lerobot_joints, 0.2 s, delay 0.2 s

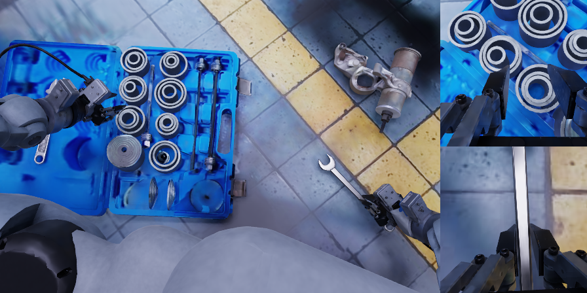R joints -61 45 -3 75 1 -10 -43, 352 -253 38, 20 45 -87, 91 -42 -1, 14. L joints 134 2 -36 -99 -66 -11 -1, 316 427 178, 55 -23 -80, -45 -89 -5, 37. Camera 94 58 1203, 20 9 -98, 39 -92 0
{"right_j1.pos": -61.2, "right_j2.pos": 45.2, "right_j3.pos": -2.6, "right_j4.pos": 75.4, "right_j5.pos": 1.2, "right_j6.pos": -10.2, "right_j7.pos": -42.9, "right_grip.pos": 14, "left_j1.pos": 134.2, "left_j2.pos": 1.6, "left_j3.pos": -36.0, "left_j4.pos": -99.3, "left_j5.pos": -66.0, "left_j6.pos": -11.3, "left_j7.pos": -0.9, "left_grip.pos": 36}

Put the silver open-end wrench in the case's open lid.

{"right_j1.pos": -63.8, "right_j2.pos": 42.6, "right_j3.pos": -0.7, "right_j4.pos": 86.4, "right_j5.pos": 2.7, "right_j6.pos": -18.0, "right_j7.pos": -42.3, "right_grip.pos": 0, "left_j1.pos": 136.2, "left_j2.pos": 8.4, "left_j3.pos": -35.4, "left_j4.pos": -101.2, "left_j5.pos": -67.2, "left_j6.pos": -13.1, "left_j7.pos": -1.9, "left_grip.pos": 37}
